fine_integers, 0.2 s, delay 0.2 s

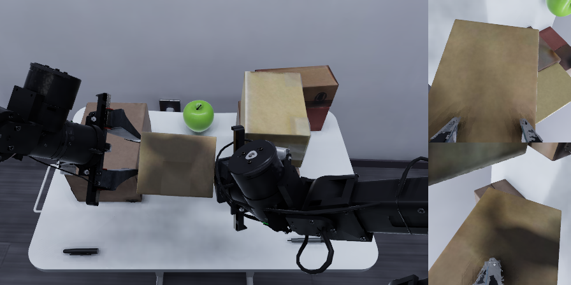R 243 -24 207, 75 43 -51, -55 -3 -84, 0. L 250 109 228, 36 -60 -71, 87 -5 49, 45. Camera -120 -4 698, 65 -3 -76, -2 -100 2
24282,-2369,20743,-17007,12964,-4787,0,25034,10935,22751,18521,14680,-1220,4518

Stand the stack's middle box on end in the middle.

22301,-1008,17577,-16648,11924,-3483,0,23186,7973,18392,19050,16795,-4475,4454
